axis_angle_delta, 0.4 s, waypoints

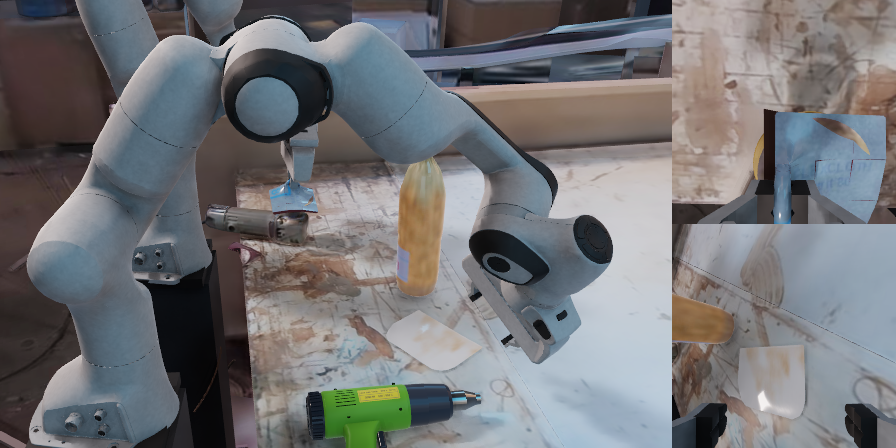R 587 -151 122, -25 52 -82, 51 -65 -56, 77. L 253 361 139, -11 -6 -99, 17 -98 4, 9. Camera 283 -1026 781, 4 88 -48, 100 -5 0

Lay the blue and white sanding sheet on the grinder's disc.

right gripper: 7.8
left position: -0.4 1.7 -0.7; rotation: 0.92 -0.10 -0.38 1.0; gripper: 0.0
